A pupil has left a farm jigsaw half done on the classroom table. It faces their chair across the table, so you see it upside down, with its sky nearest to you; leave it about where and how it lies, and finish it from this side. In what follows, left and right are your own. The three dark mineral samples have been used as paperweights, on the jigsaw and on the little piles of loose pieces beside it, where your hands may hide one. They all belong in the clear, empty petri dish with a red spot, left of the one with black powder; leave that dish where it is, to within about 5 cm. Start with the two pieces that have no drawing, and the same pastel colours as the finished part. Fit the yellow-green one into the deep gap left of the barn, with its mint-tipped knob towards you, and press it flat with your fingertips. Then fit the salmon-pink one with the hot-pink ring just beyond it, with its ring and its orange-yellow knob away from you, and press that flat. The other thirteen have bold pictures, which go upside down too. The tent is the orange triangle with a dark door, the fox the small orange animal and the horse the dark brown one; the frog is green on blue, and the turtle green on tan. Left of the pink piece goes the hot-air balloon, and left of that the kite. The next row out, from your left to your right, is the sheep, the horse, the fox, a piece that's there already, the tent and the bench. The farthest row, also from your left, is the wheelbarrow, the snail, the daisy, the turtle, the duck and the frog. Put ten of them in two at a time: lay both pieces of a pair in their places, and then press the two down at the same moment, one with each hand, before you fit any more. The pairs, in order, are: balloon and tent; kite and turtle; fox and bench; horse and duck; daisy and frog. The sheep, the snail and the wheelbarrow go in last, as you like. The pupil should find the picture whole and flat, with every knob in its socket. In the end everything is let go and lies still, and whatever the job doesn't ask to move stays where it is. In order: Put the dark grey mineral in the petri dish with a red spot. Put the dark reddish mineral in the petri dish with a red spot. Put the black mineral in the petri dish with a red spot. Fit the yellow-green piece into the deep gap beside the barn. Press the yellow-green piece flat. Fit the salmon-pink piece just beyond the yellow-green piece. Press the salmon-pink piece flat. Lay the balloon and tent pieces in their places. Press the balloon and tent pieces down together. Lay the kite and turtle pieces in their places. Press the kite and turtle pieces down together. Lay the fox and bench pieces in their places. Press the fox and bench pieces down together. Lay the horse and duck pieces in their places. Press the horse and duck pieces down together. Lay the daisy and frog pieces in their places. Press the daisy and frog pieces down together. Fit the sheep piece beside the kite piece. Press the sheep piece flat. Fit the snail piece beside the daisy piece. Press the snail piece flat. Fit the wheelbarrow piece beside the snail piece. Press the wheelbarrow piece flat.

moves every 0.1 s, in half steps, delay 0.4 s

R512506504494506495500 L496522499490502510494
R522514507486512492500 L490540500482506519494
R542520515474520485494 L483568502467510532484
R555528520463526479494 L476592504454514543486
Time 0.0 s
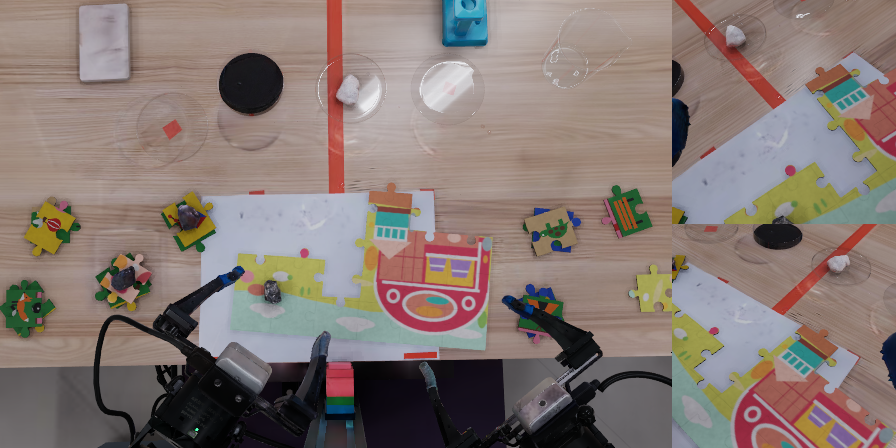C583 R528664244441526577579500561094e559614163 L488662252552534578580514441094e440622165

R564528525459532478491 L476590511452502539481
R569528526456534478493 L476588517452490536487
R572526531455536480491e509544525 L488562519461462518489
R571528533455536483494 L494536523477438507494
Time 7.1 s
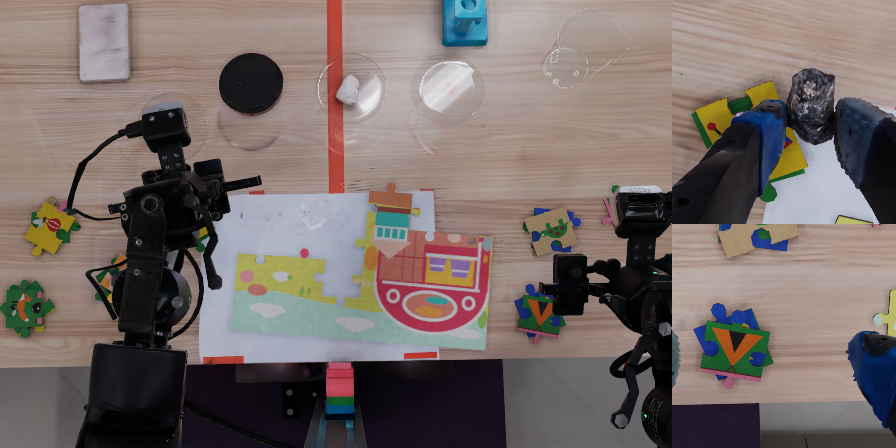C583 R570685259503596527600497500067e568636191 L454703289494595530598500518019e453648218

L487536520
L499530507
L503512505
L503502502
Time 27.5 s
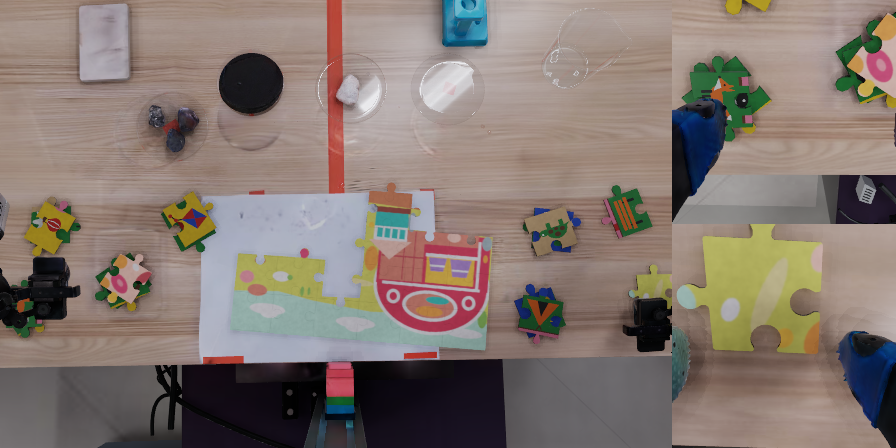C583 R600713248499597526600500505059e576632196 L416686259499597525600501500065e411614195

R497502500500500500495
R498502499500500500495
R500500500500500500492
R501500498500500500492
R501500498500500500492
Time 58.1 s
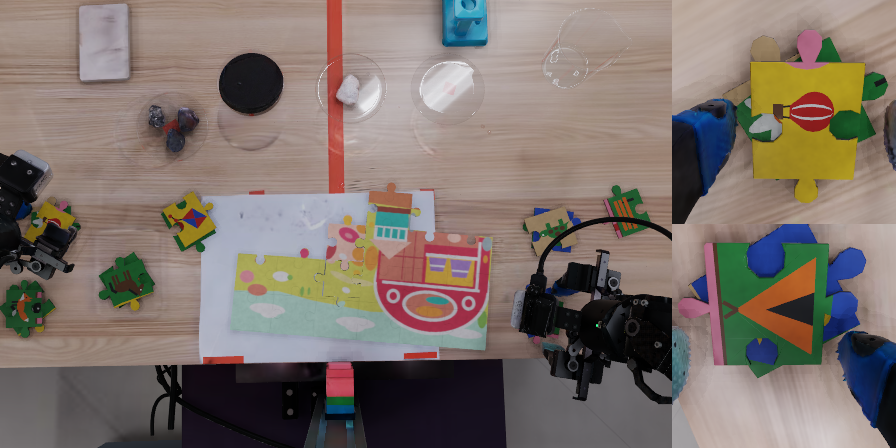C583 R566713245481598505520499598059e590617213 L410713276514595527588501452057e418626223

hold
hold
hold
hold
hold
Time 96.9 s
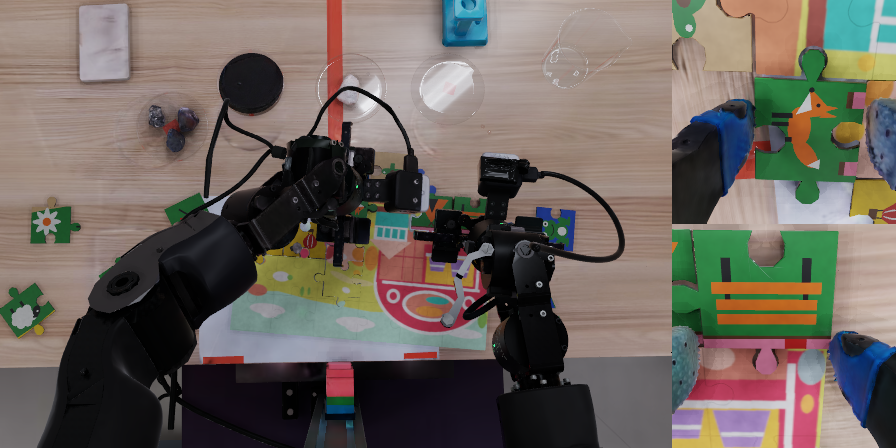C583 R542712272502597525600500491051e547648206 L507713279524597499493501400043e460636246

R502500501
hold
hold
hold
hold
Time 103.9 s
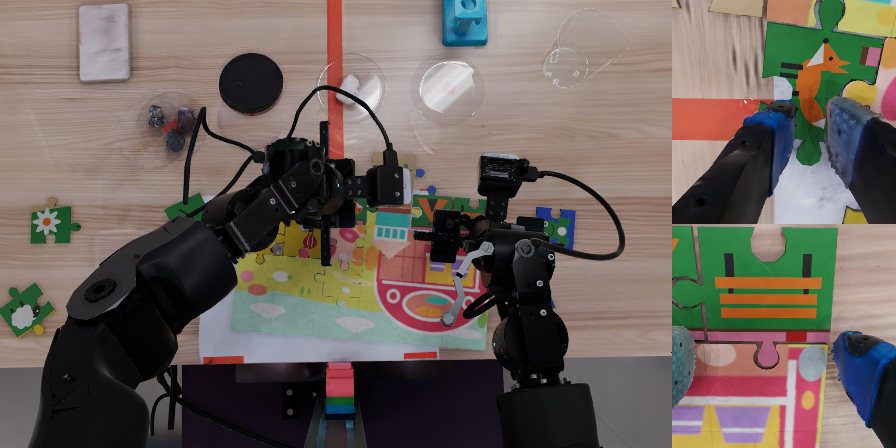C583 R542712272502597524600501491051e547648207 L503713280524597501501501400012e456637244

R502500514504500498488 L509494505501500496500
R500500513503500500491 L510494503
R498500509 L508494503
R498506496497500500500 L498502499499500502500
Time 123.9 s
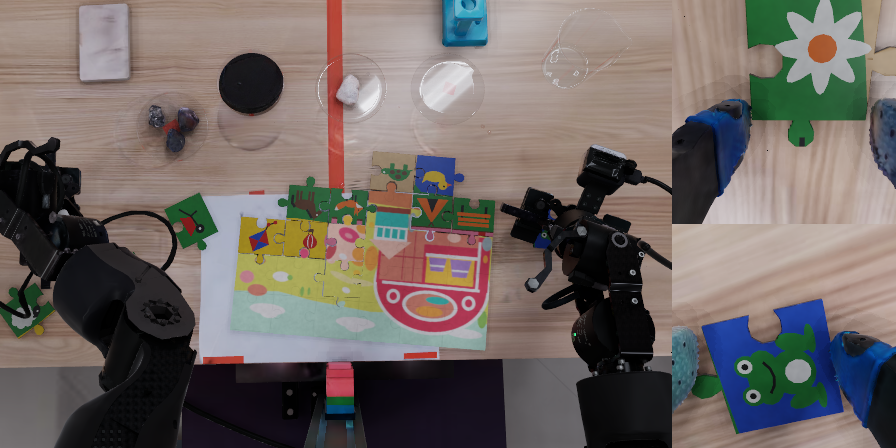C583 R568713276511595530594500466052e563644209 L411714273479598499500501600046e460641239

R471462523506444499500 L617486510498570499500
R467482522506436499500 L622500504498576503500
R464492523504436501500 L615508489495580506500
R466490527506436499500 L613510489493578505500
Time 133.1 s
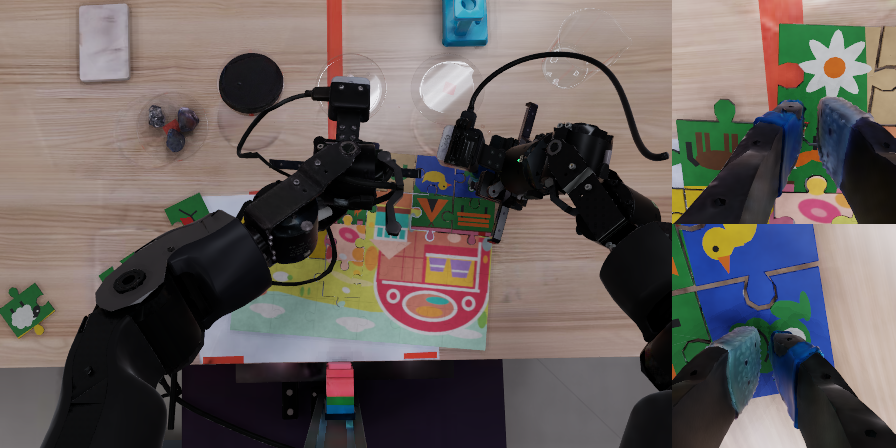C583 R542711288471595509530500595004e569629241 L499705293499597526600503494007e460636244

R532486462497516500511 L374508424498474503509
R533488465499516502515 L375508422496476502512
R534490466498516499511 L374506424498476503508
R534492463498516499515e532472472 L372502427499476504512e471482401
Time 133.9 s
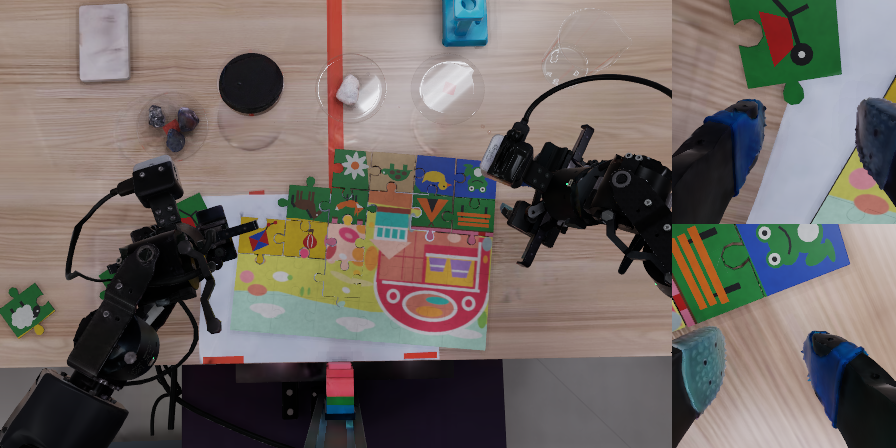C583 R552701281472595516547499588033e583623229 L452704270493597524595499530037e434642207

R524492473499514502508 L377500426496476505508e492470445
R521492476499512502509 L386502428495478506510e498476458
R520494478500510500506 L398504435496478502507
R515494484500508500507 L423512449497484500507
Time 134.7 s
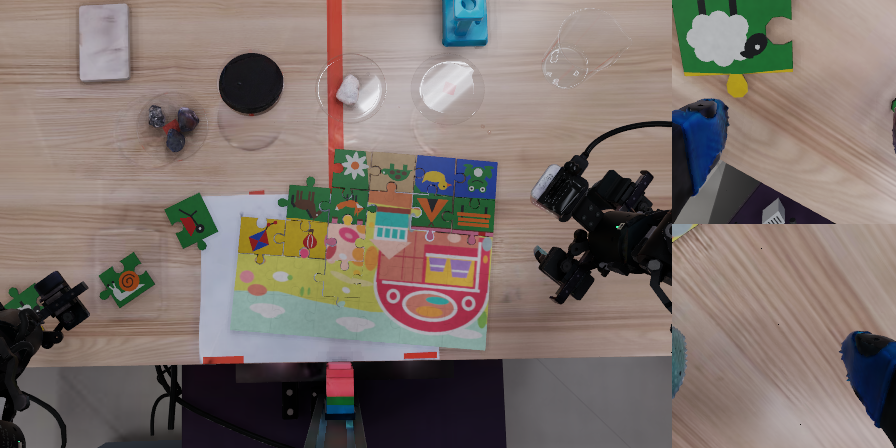C583 R563698270477595519561499579063e590614221 L409704246486597521581499558065e429633185

R502500497
hold
hold
L499522507
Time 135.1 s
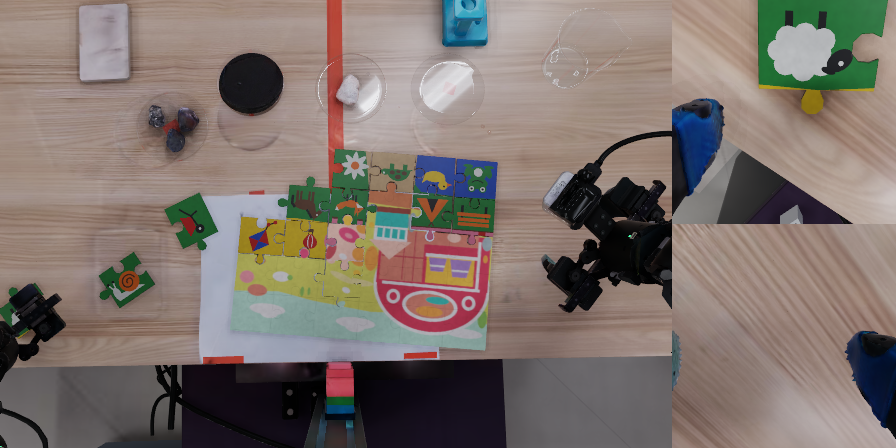C583 R566697268477595520563499578066e591612219 L403707243484597518578502562068e429633186

L500542513502502501500
L504536511
L505520509
L502508507
L500504503
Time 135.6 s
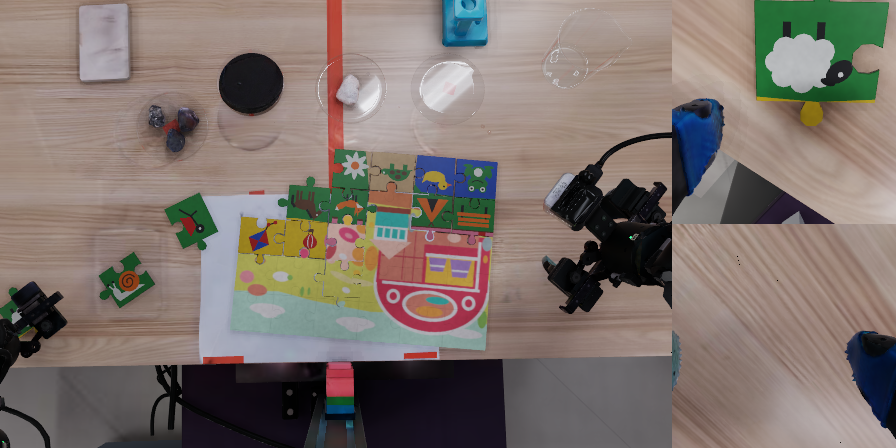C583 R566697268477595520563499578066e591611219 L402710244483597519579502561068e429634187

hold
hold
hold
L501500498500502500495
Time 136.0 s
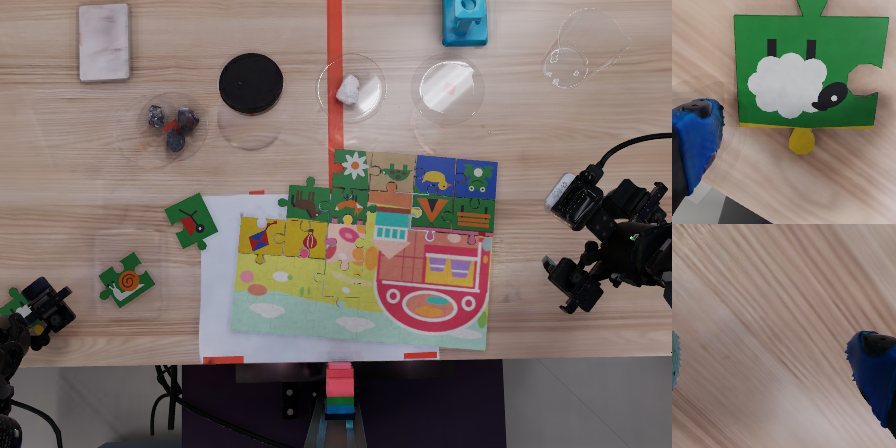C583 R566697268477595520563499577066e591611219 L402714245483597519579502561068e430636190

L501500498500502500495
L501500498500500500492
L500500500500500500492
L500500500500500500492
L502500501500500500492
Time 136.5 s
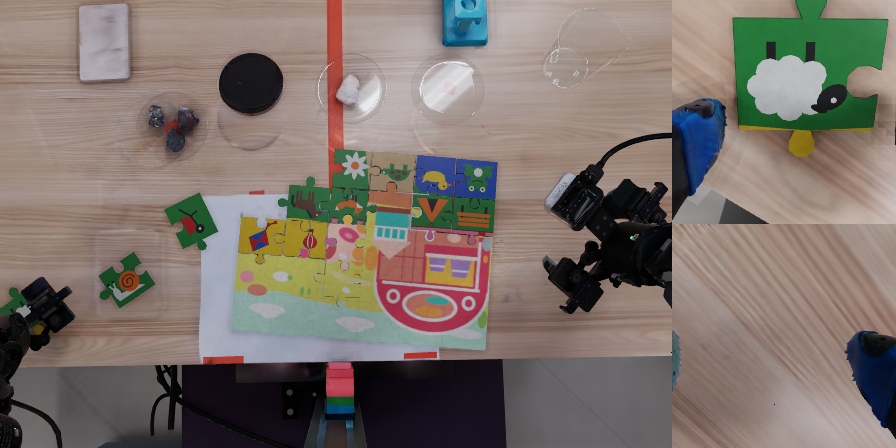C583 R566697268477595520563499577066e591611219 L402714245483597519579501561065e430636190

L501500498500500500492
L501500498501500498495
L501500498500500500495
L506482499498502499506
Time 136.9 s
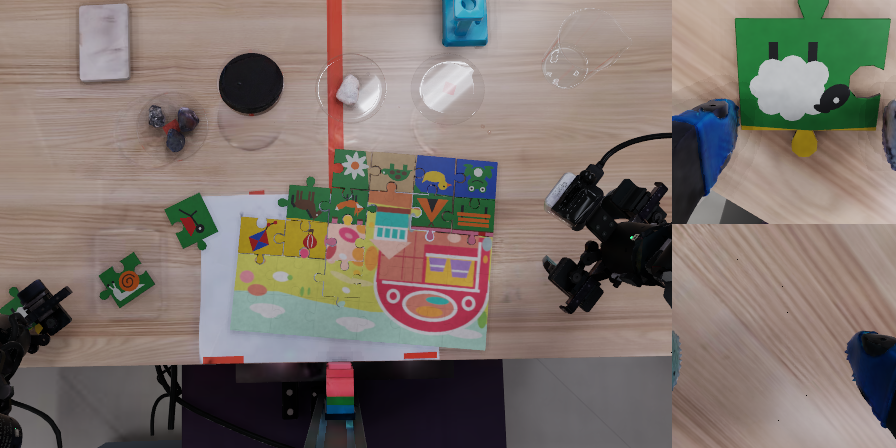C583 R566697268477595520563499577066e591611219 L402714245483597519579502561056e430636190

L509462502
L541456522502514501500
L573462537502526501500
L604480546501534498500
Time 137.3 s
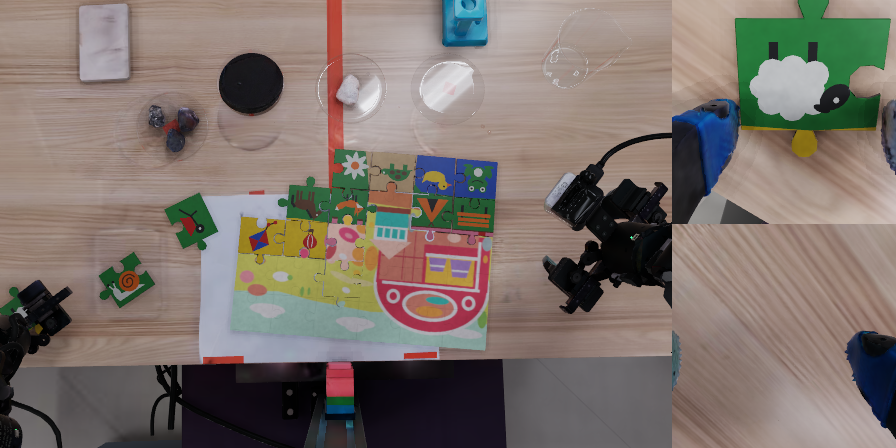C583 R566697268477595520564499577066e591611219 L403713245484597519580501560055e430636189

L610490551502534501500
L620494558501536498500
L621494562502536497500
L619492565504536498500
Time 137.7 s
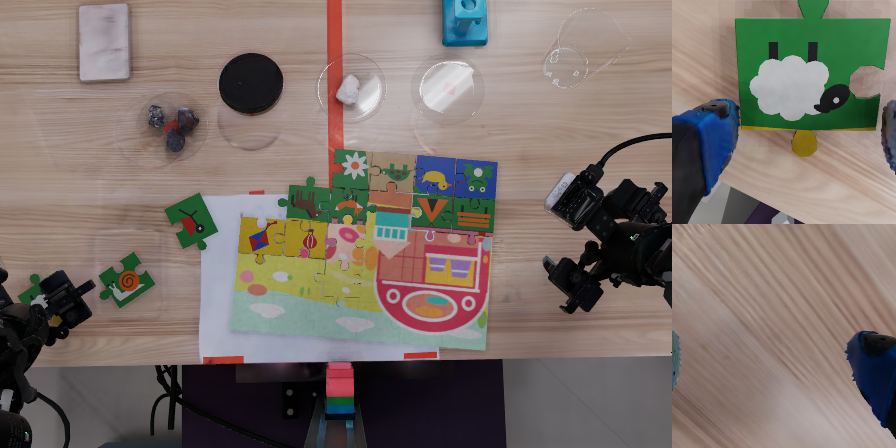C583 R566697268477595520564499577066e591611219 L413707249486597521586502551055e430635188

L621492567505534497500
L622490568505534497500e547538560
L621492567504534498500e556536562
L614498562504530495500
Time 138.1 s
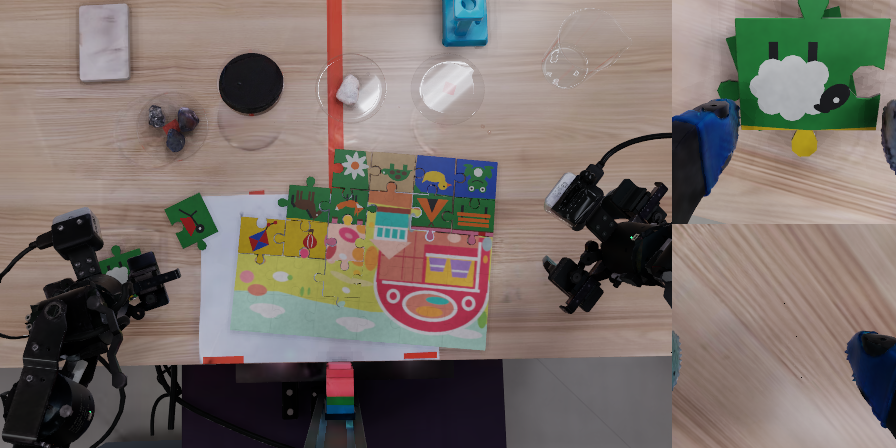C583 R566697268477595520564499577066e591611219 L436707258491597521596503528055e433639194

L601500559504526495500
L572510551503518500500
L553516546503510500500
L528518535
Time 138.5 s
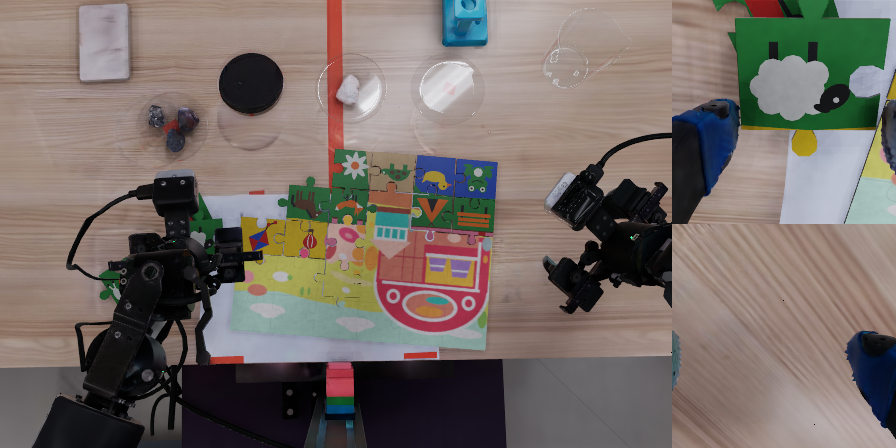C583 R566697268477595520564499577066e591611219 L460707268497597524600502504055e440645205

L516514525
L504506514
L502500507
L498498506
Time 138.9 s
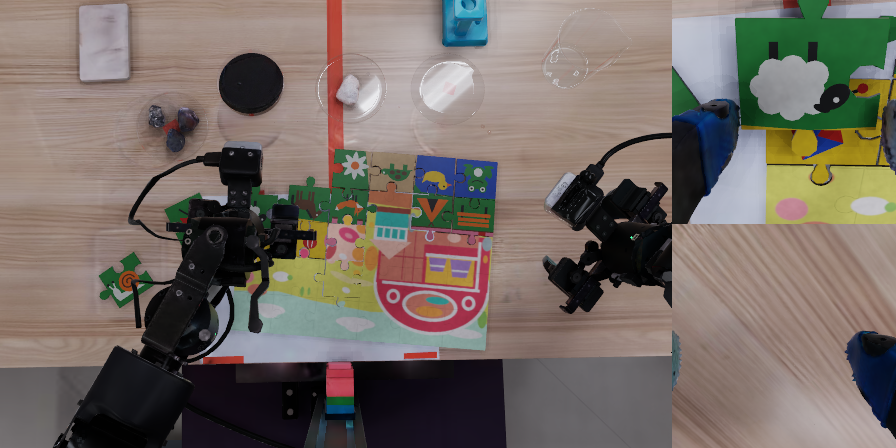C583 R566697268477595520564499577066e591611219 L473710276501597524600501493055e448648214

hold
hold
hold
hold
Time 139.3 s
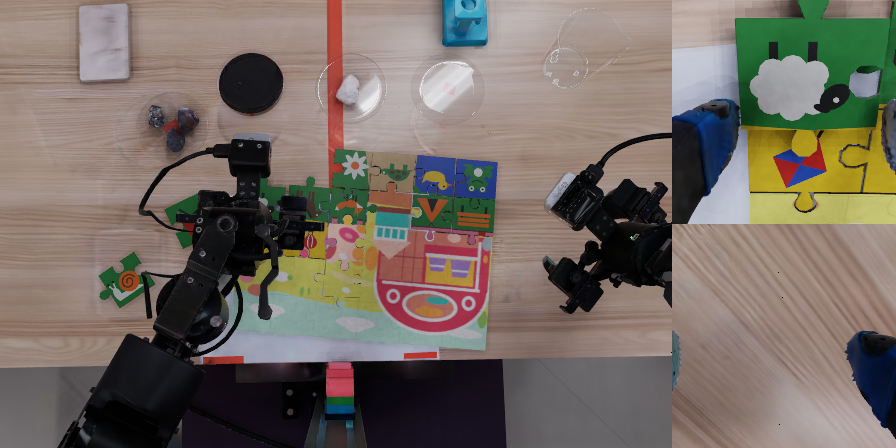C583 R566697268477595520564499577066e591611219 L475711279501597525600501493055e450648217

hold
hold
L502506504502504501500
L505512509503508502500
L505508507
L505502504
L503498502
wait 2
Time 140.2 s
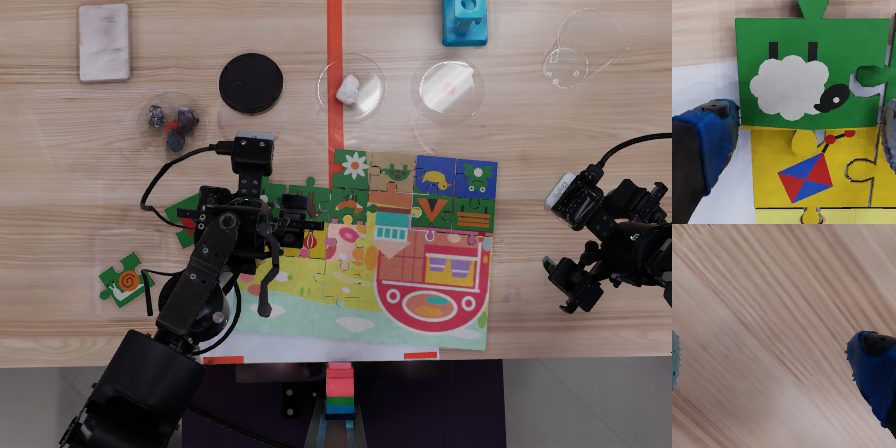C583 R566697268477595520564499577066e591611219 L475713280501597526599502490055e451648218

hold
L504500498498498499500
hold
hold
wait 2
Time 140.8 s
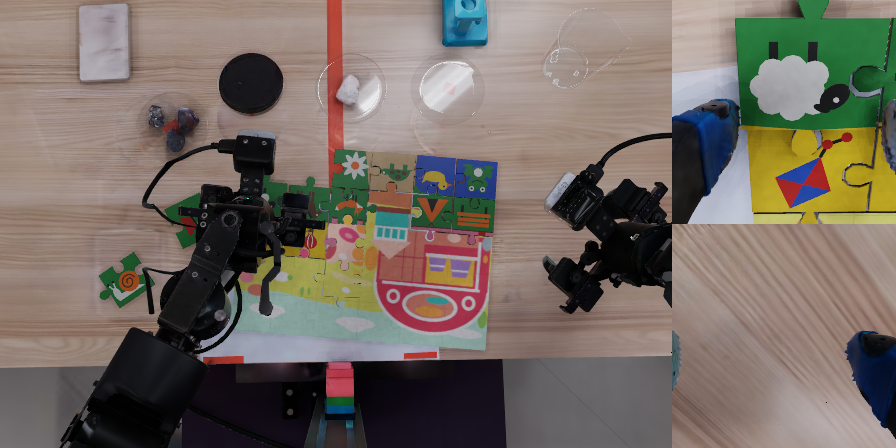C583 R566697268477595520564499577066e591611219 L475713280501596526599502489055e451648218

hold
L500500500497498500514
L500500500497498500509
hold
hold
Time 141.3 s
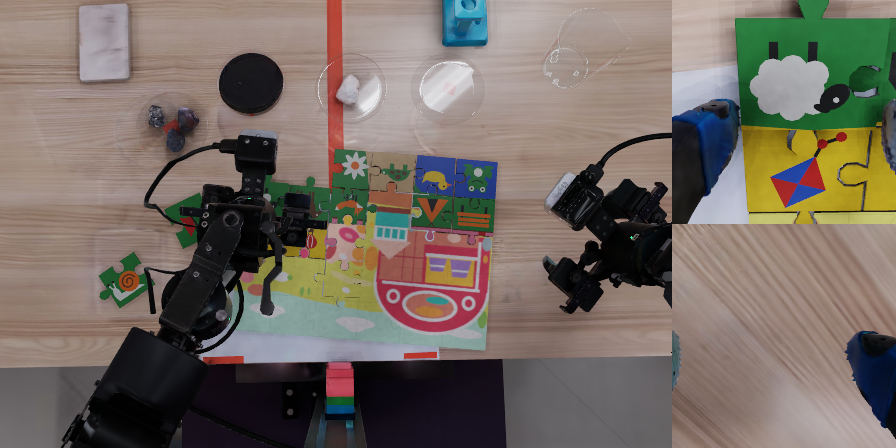C583 R566697268477595520564499577066e591611219 L476713280501597526599502489055e451648218

hold
hold
hold
hold
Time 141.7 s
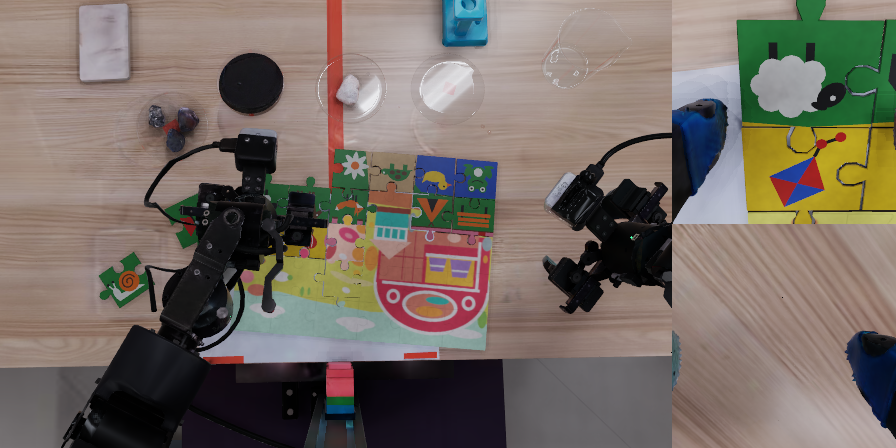C583 R566697268477595520564499577066e591611219 L476712280501597525599502490065e451648218

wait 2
L499498502503500500492
L499494504503500500492
L499494507503500500478
L502494514503500500482
L500498516504498498473
L501498518504498498481
L502500514501500498478
L503498515502500497486
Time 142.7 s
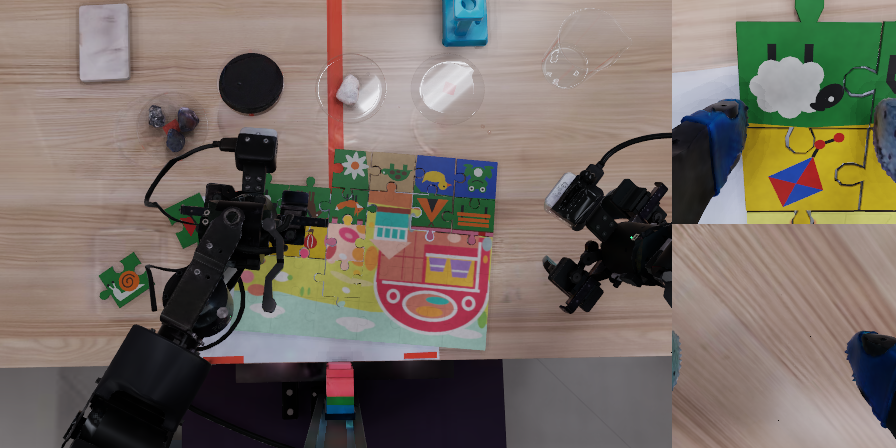C583 R566697268477595520564499577066e591611219 L476712281501597526599502490045e451648219

L503498512504500498490
L501498508
L500506497498500499500
L497512488494500501500
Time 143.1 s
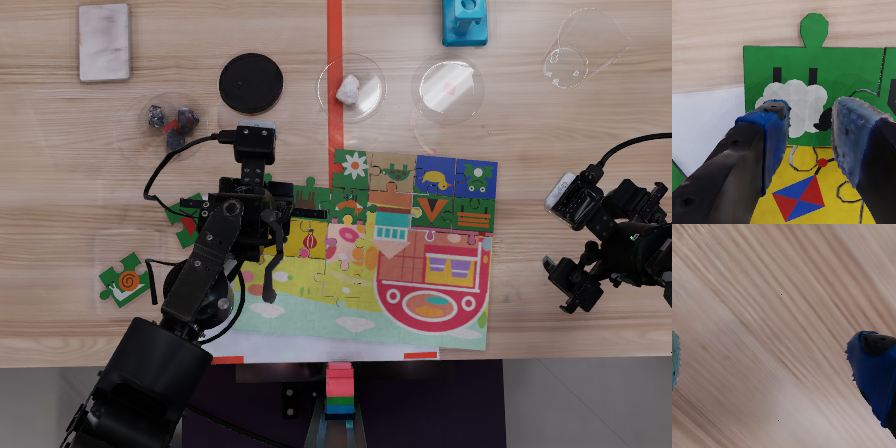C583 R566697268477595520564499577066e591611219 L476712283501596527600502491014e452648220

L494518478490500503500
L494522472489500501500e492498501
L496516479492500501500e492498501
L495514481492502501500
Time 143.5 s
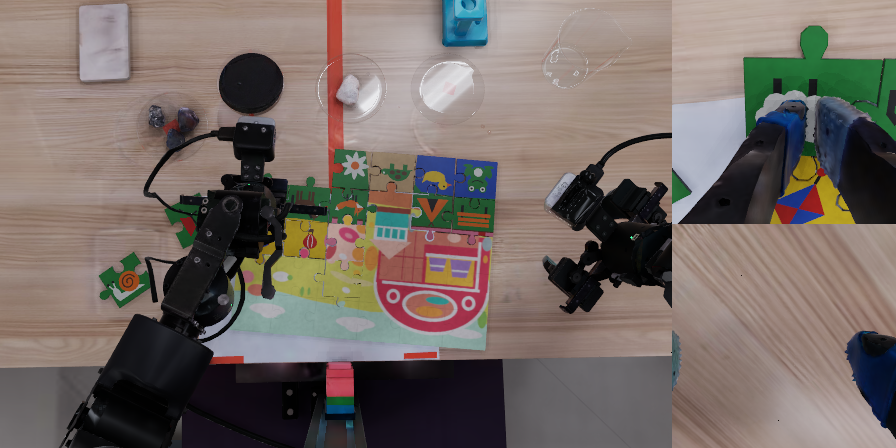C583 R566697268477595520564499577066e591611219 L475713284501596527600501491004e452648221

L495514481493500502500
L496514479494500501500
L496514479494502501500
L496514479494502501500
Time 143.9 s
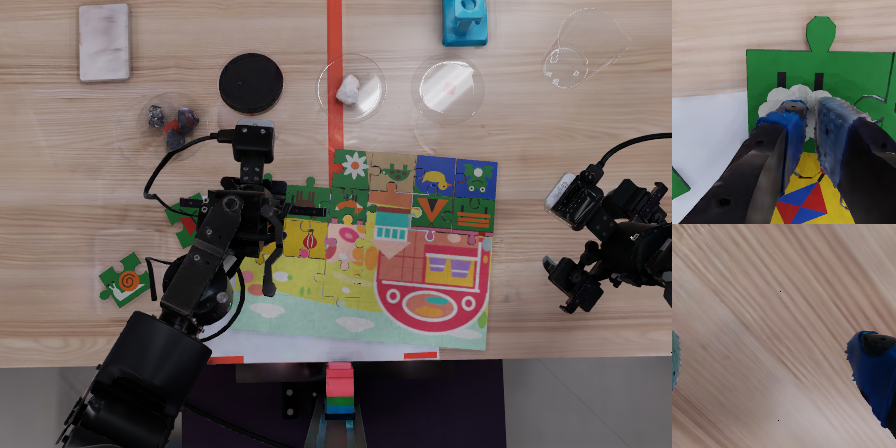C583 R566697268477595520564499577066e591611219 L475713283500597525600502492004e452648221

L496514479494500501500
L496514479494500501500
L501500496500502500500
L506484512507502498500
L492462507507520498505
L477444497507538501505
L449462480505556507509
L439486465503570510507
L428498456503574512511
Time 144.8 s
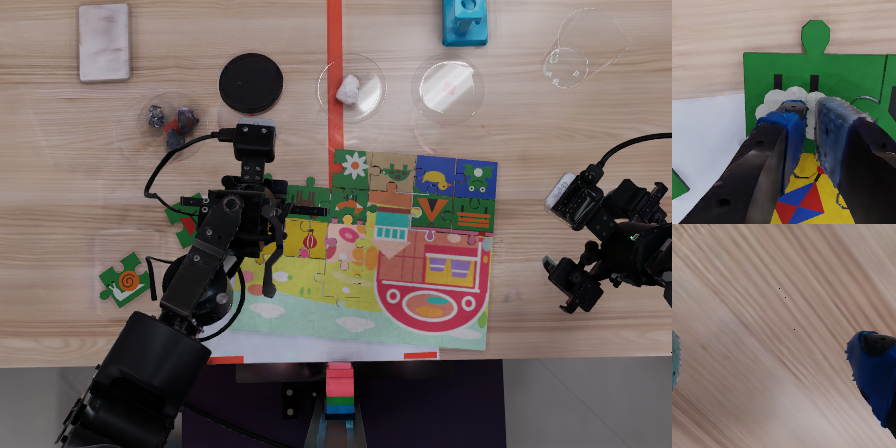C583 R566697268477595520564499577066e591611219 L476711284502596526599501489004e450647221

L428498459504574511508
L429496457503572510512
L429496457504572508508
L429496457504574508511
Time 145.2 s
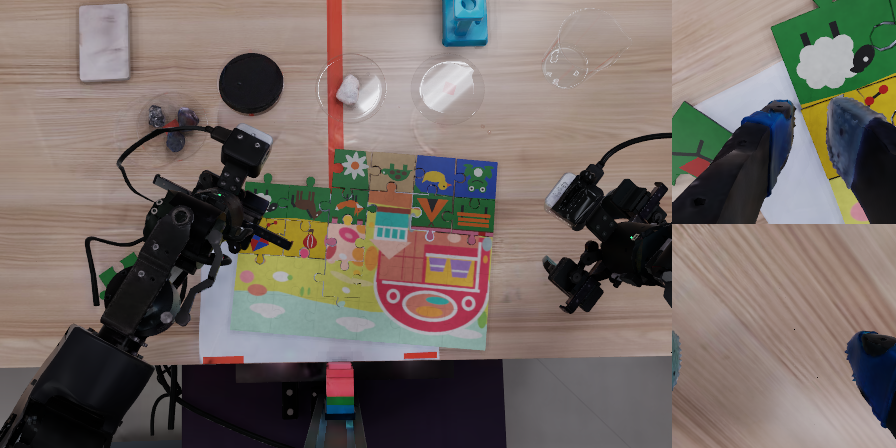C583 R566697268477595520564499577066e591611219 L470705280512596526586503449015e437643218

L428498456504574511508
L429496457504572508512
L428496459503570505508e450426514
L426494465502572507511
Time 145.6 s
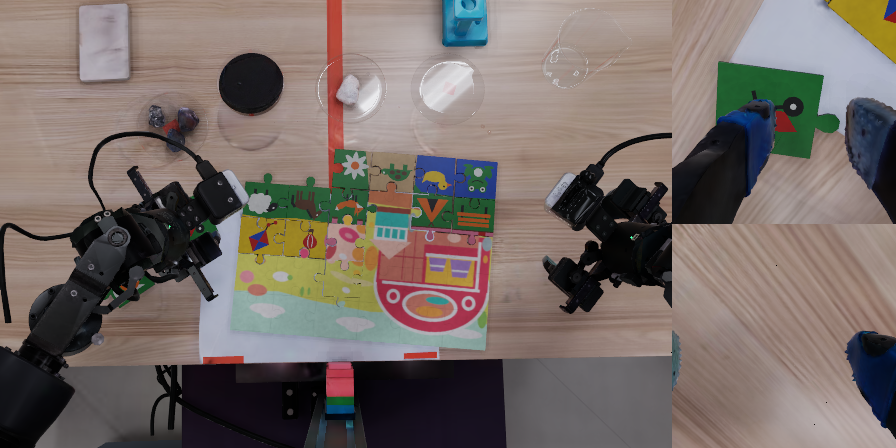C583 R566697268477595520564499577066e591611219 L459704272522595522547509412029e424634215

L423490472502572507508
L431490487498572506511
L438494492493572509508
L452494503493568509510
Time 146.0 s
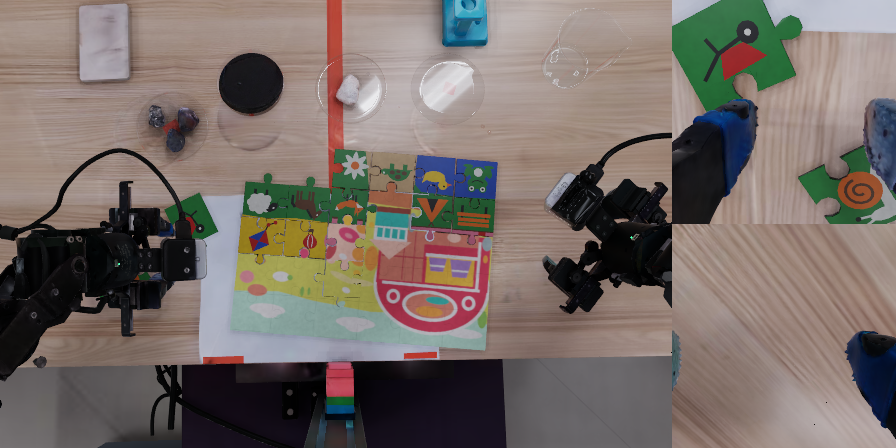C583 R566697268477595520564499577066e591611219 L449704262530595511494514401043e415623216

L464496510494562508507
L477506513495548506506
L484514513495538506500
L495514509498520503500e517528508
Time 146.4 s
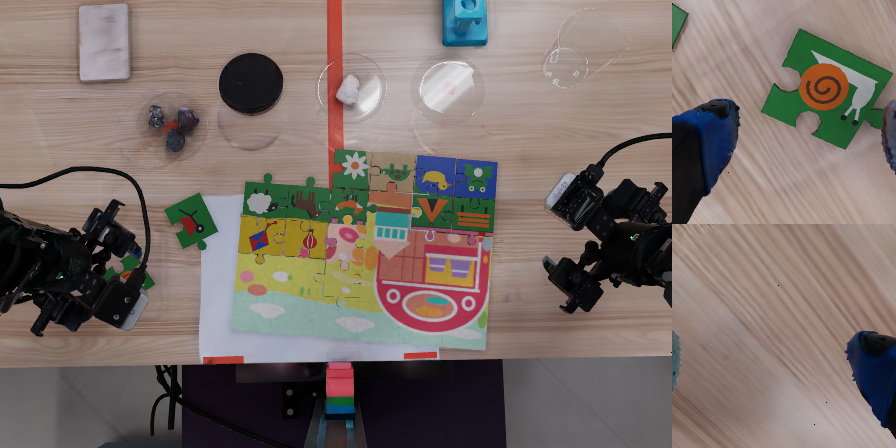C583 R566697268477595520564499577066e591611219 L435704255525596491442508419057e412617222

L504512508e514528496
L509512495
L505510484
L502502491
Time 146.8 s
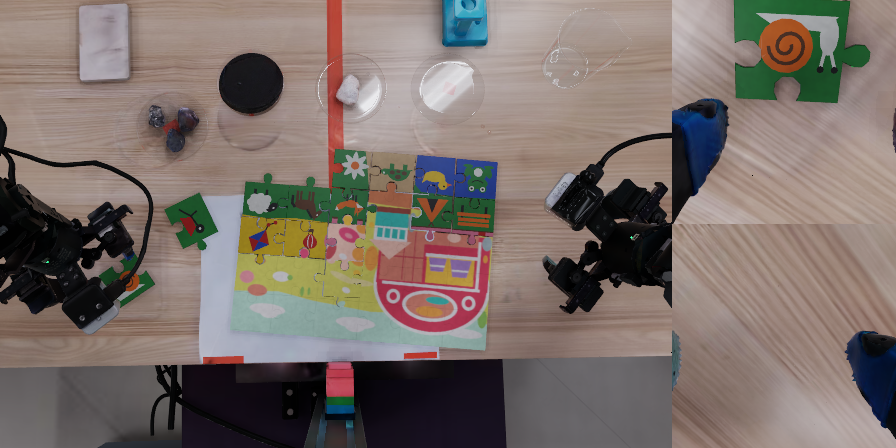C583 R566697268477595520564499577066e591611219 L429706257515597481418501442064e415617228

L501500496
hold
L501500496
hold
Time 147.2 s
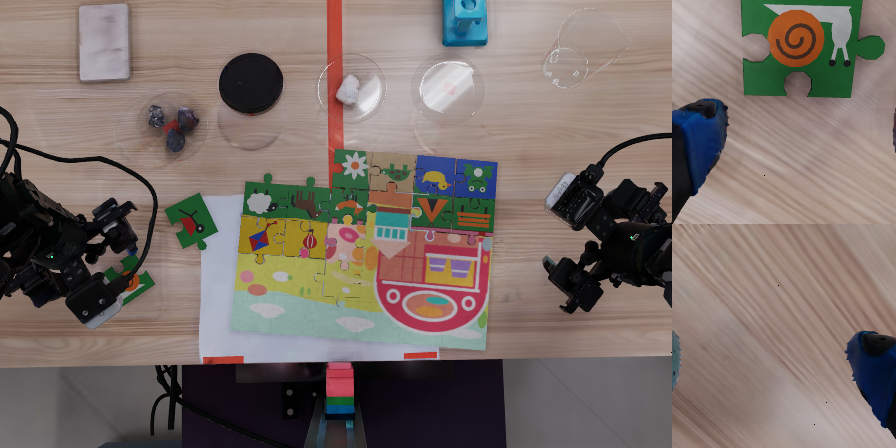C583 R566697268477595520564499577066e591611219 L430707257516597481418502443064e416620228

hold
hold
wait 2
L503522502498502499500
L506544505
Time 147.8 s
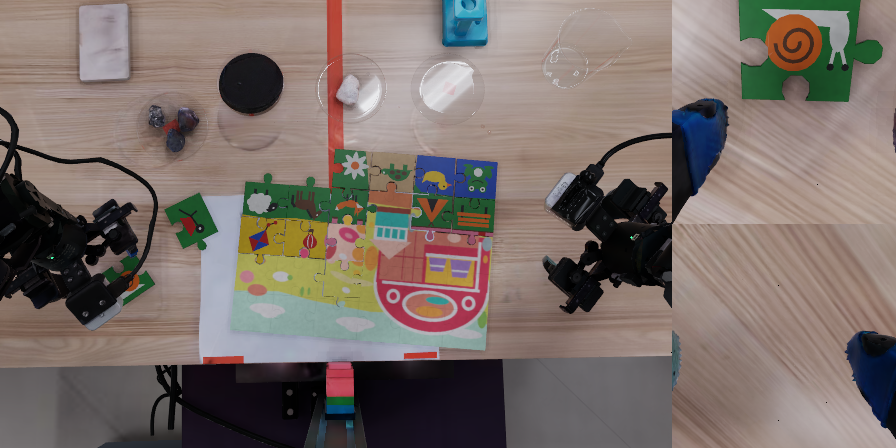C583 R566697268477595520564499577066e591611219 L430707257516597480418502443064e417621228

L509540505
L509526502
L503512502
L499506502
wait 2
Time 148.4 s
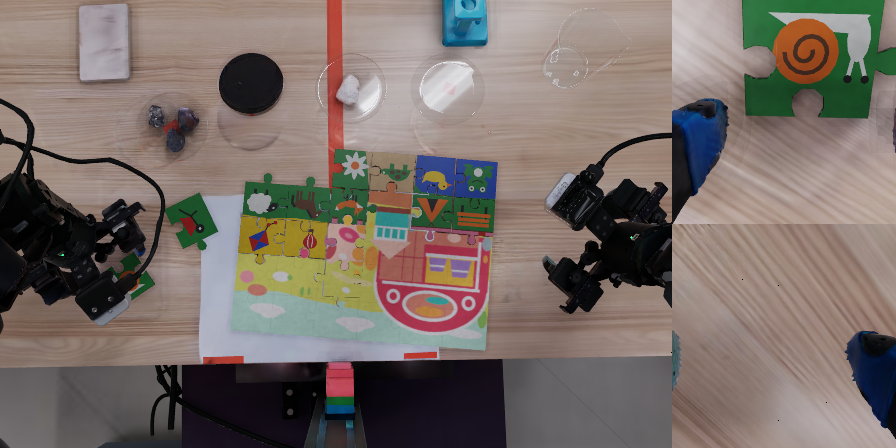C583 R566697268477595520564499577066e591611219 L431713258517596480418502443064e420624230

hold
hold
hold
hold
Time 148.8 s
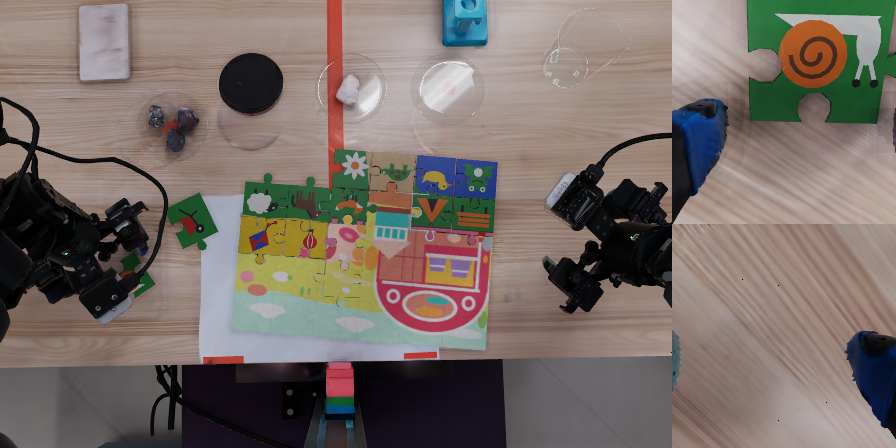C583 R566697268477595520564499577066e591611219 L431714258517596479418502443064e421625231

L497502500
L496502502
L496502502
L497502500
L497502500
L497502500
L497502500
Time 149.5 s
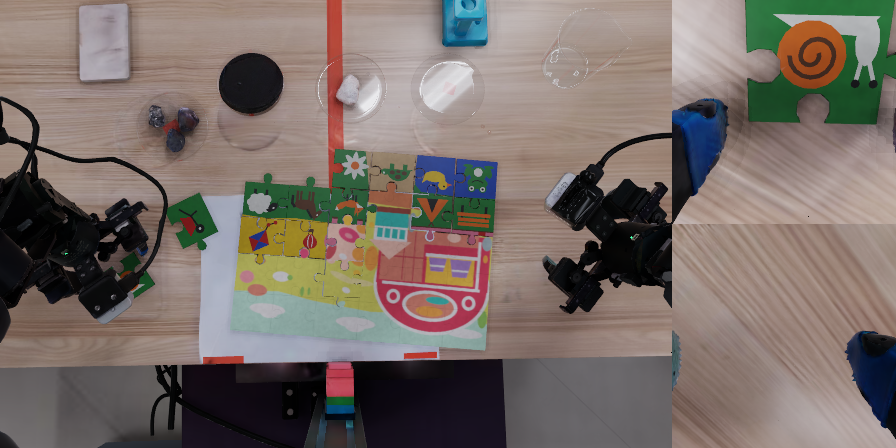C583 R566697268477595520564499577066e591611219 L431714258517596479418502443064e421625231

L497502500
L496502502
L496502502
L497502500502502501495
L497502500502502501495
L496502502502502501492
L499502504502500501492
L500502503503500500492
L502502501503500500492
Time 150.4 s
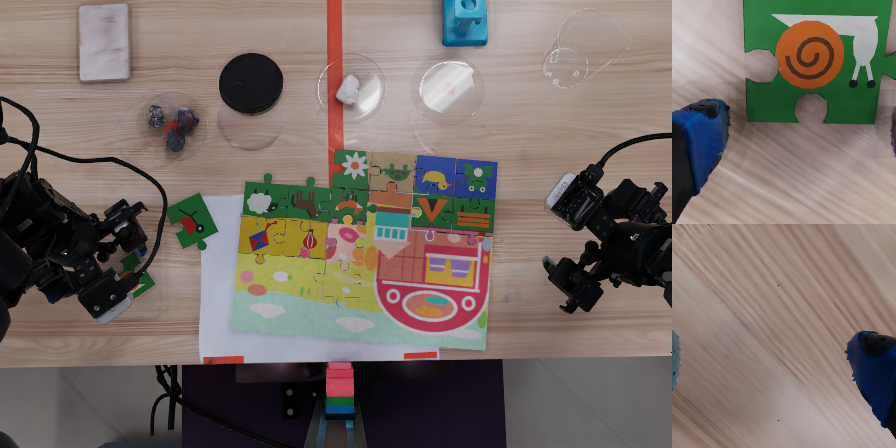C583 R566697268477595520564499577066e591611219 L431714258517596479418502443062e421625231

L502502501502500501492
L500502500502500501495
L502502501502500501495
L504482501503498500506
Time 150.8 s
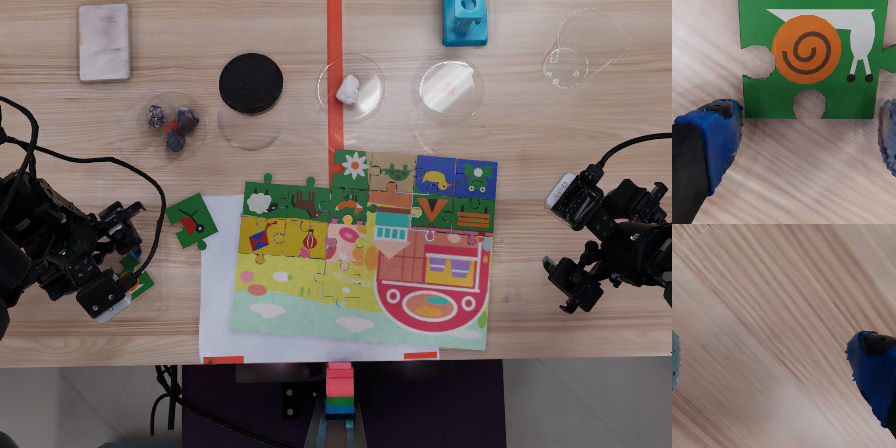C583 R566697268477595520564499577066e591611219 L430714258516596479418501443053e421625231

L506460502503496500500
L520452500505466494500
L532454505511438489500
L540472498511430489500
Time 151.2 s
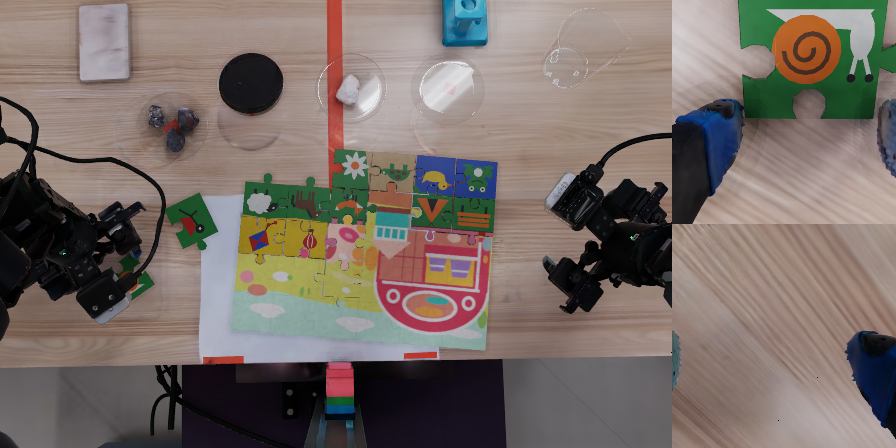C583 R566697268477595520564499577066e591611219 L431714258516597479418501443052e420625231

L540490488507426491500
L547498491504426495500
L548498500500430500500
L563498511497432498500
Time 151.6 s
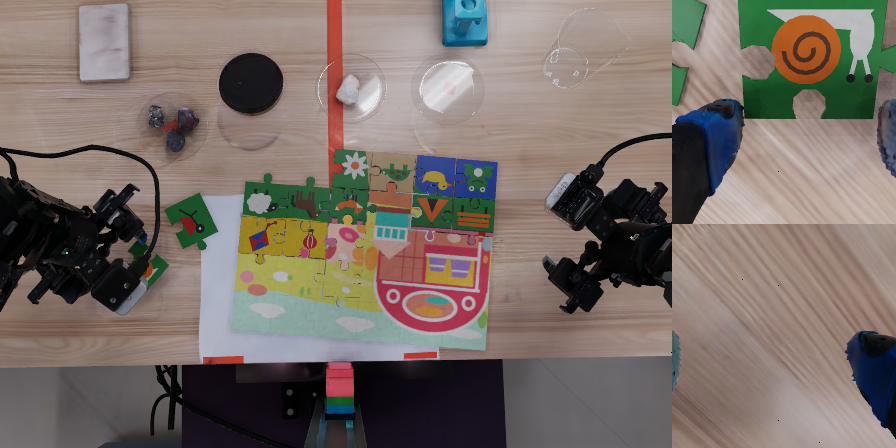C583 R566697268477595520564499577066e591611219 L438706261525596493439510422052e416621225

L572502518495432496500
L582504521495432493500
L585502524495432491500e537544514
L587500528496432489500e544546519
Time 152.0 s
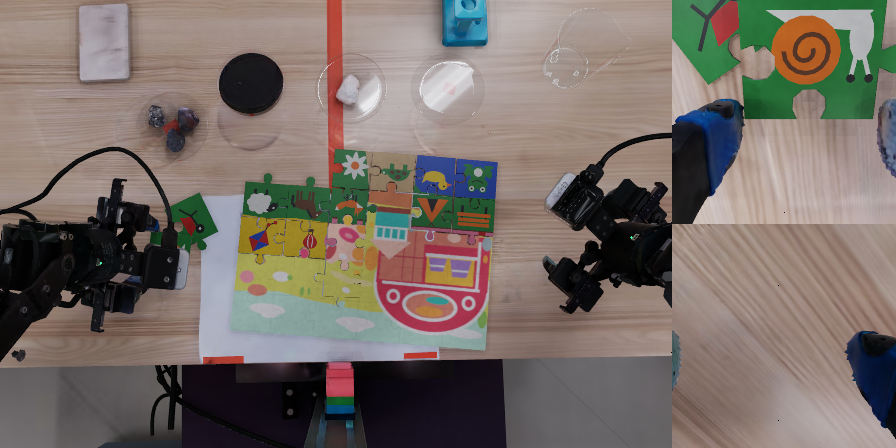C583 R566697268477595520564499577066e591611219 L446705264525596512491514401052e414622219

L582498534498432493500
L587494538499430489500
L590496535497430488500
L584500533497430488500
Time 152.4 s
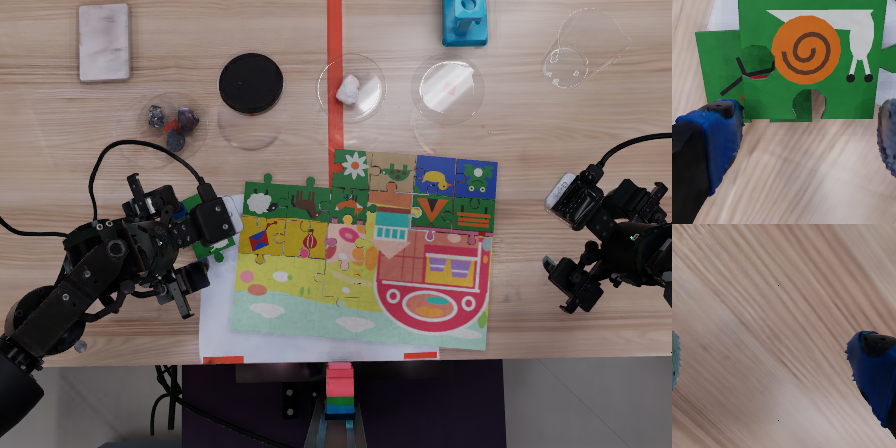C583 R566697268477595520564499577066e591611219 L458706269517597519542511410052e421631219

L585498534499430489500
L578498536500434490500
L578500536501442488500
L564510538501458493500
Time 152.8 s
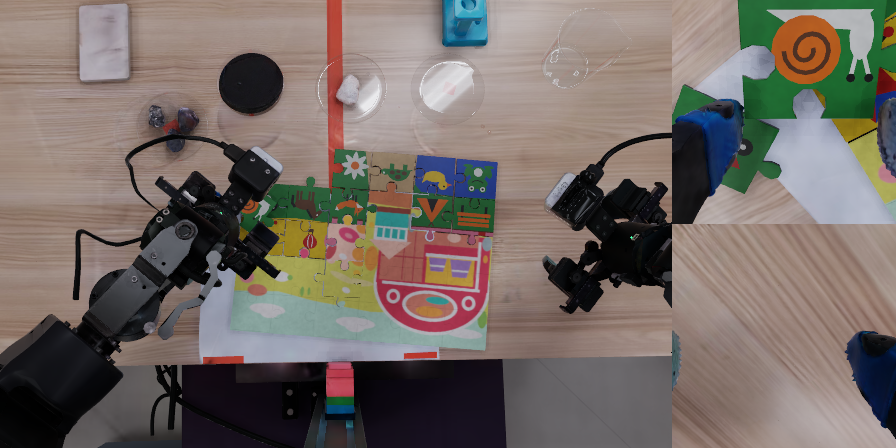C583 R566697268477595520564499577066e591611219 L471706276508597524582508443052e433640222

L555518540502472494500e581504523
L536516536502486497500e558500517
L527514521499496494500
L513504513
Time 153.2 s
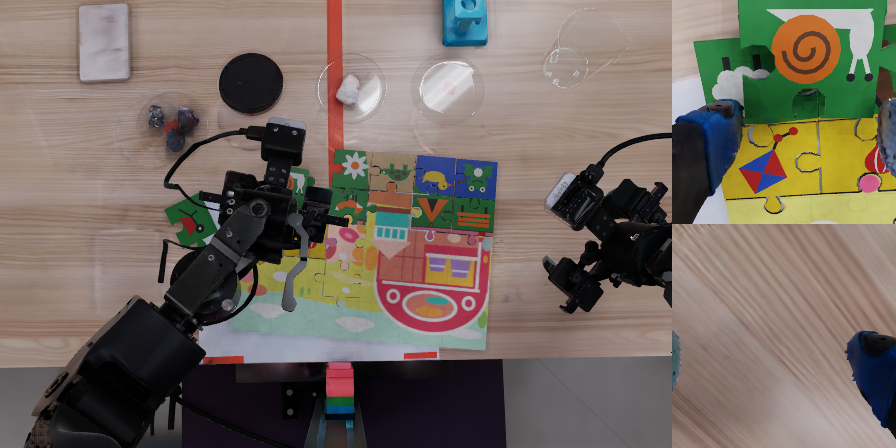C583 R566697268477595520564499577066e591611219 L483708282500597525599504484052e449645226

L503498510
L502496507
L501496506
L501496506
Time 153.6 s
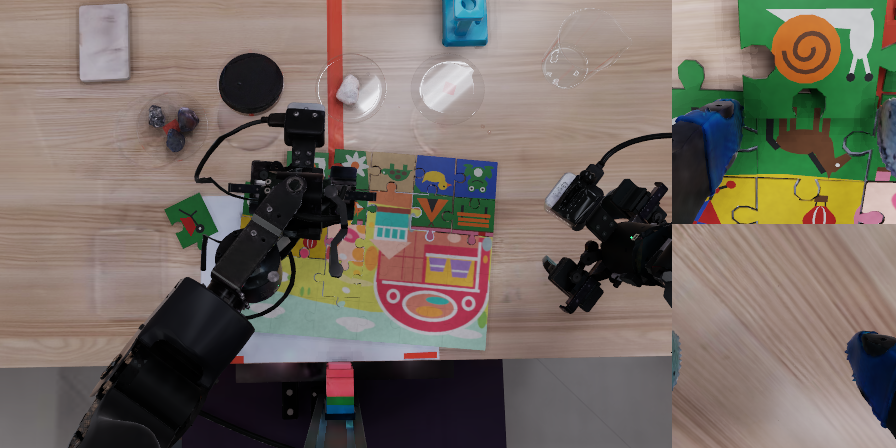C583 R566697268477595520564499577066e591611219 L489711287499597525600503493052e459646230

L501498506
L501498506
hold
hold
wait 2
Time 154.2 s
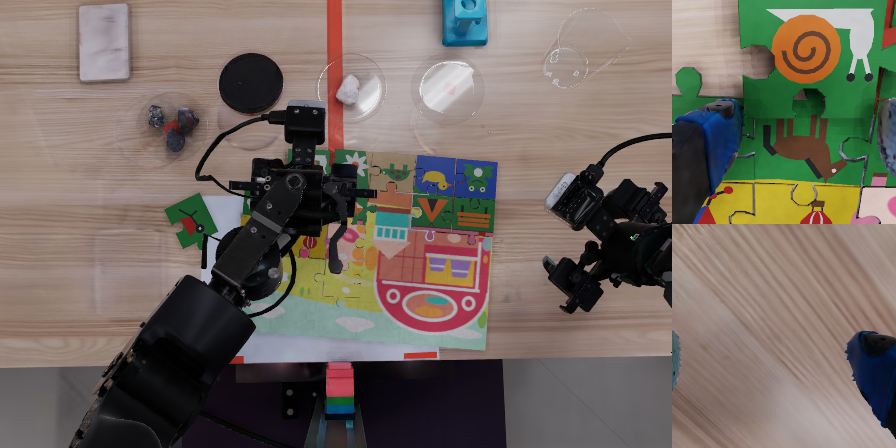C583 R566697268477595520564499577066e591611219 L489711288500597525600502493052e459645230

L503506502501504498500
L505512507501506498500
L505510504
L504502501
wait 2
